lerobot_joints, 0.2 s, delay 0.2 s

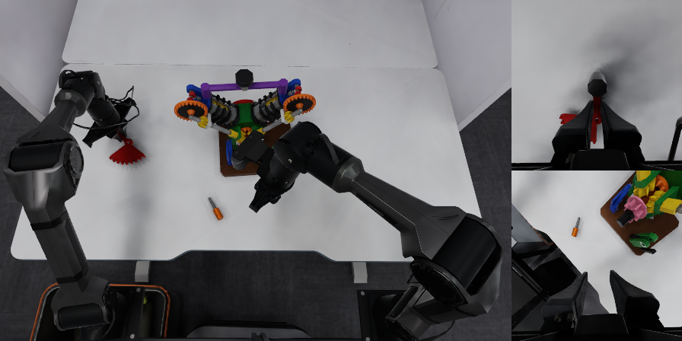R joints 47 101 -79 3 67 -9, 246 -37 164, 3 15 -99, 80 -59 -7, 38. L joints 11 133 -100 -1 62 -45, 446 372 24, -1 0 -100, 81 -59 -1, 12. Camera -1 3 849, 39 -1 -92, 1 -100 2
{"right_j1.pos": 46.7, "right_j2.pos": 100.7, "right_j3.pos": -79.4, "right_j4.pos": 3.3, "right_j5.pos": 66.6, "right_j6.pos": -9.0, "right_grip.pos": 38, "left_j1.pos": 10.8, "left_j2.pos": 133.0, "left_j3.pos": -99.7, "left_j4.pos": -0.7, "left_j5.pos": 62.0, "left_j6.pos": -45.2, "left_grip.pos": 12}

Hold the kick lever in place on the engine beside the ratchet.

{"right_j1.pos": 44.3, "right_j2.pos": 97.9, "right_j3.pos": -76.4, "right_j4.pos": 9.6, "right_j5.pos": 64.4, "right_j6.pos": 0.7, "right_grip.pos": 39, "left_j1.pos": 5.0, "left_j2.pos": 122.9, "left_j3.pos": -94.6, "left_j4.pos": 5.1, "left_j5.pos": 63.5, "left_j6.pos": -40.4, "left_grip.pos": 0}
